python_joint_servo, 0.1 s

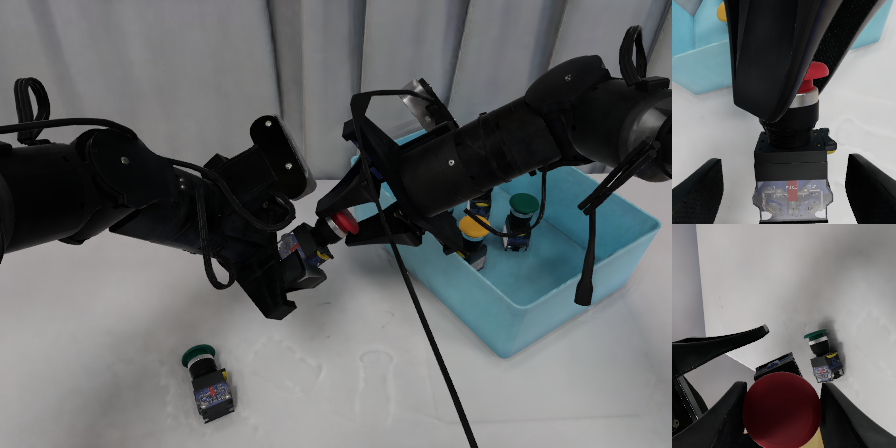R joints 14 117 -91 60 60 -9, 418 -24 205, 13 80 -59, -3 -59 -81, 37. L joints -27 106 -74 -42 27 76, 407 21 180, 45 -55 -70, -88 -40 -25, 65. Camera -4 -12 576, 75 -1 -67, -2 -100 -1
right.servo_j([0.239, 2.042, -1.586, 1.043, 1.047, -0.161])
right.gripper.move(0.037)
left.servo_j([-0.477, 1.850, -1.284, -0.733, 0.469, 1.328])
left.gripper.move(0.065)

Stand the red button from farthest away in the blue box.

right.servo_j([0.234, 2.038, -1.588, 1.039, 1.047, -0.168])
right.gripper.move(0.000)
left.servo_j([-0.475, 1.844, -1.276, -0.732, 0.475, 1.332])
left.gripper.move(0.066)
